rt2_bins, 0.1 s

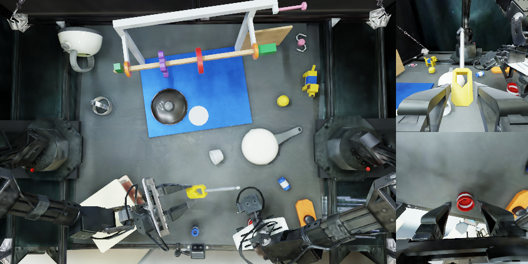R -242 -178 25, -1 0 -100, 32 -95 -1, 63. L -118 16 163, 28 -96 -9, -96 -27 -9, 31. Camera 3 -10 870, 6 1 -100, 0 -100 -1

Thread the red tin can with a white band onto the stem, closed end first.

0 128 128 128 128 128 128 13 129 124 119 142 132 132 172
